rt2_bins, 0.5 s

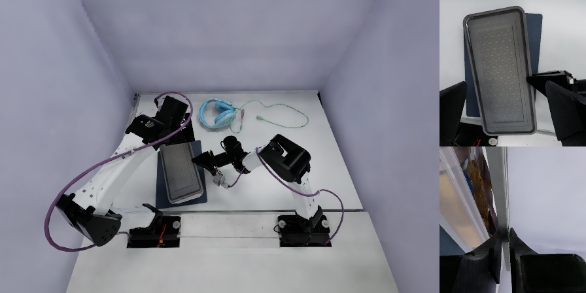R 251 148 93, -31 94 -13, 1 14 99, 9. L 281 209 246, 64 13 -76, 19 -98 -1, 95. Camera -114 37 846, 51 0 -86, 0 -100 0

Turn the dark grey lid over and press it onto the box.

0 128 128 128 128 128 128 255 128 128 128 128 128 128 1
